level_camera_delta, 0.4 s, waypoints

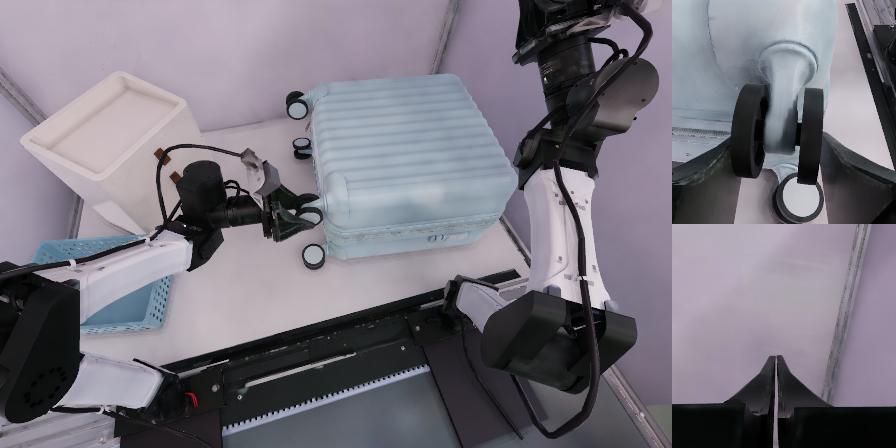R 274 198 505, -26 -58 77, 97 -15 21, 0. L -60 526 358, 96 12 24, 25 -2 -97, 47. Camera 720, 0 85 53, 100 0 0

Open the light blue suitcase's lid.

R501498499502500499500 L503443513511501492457
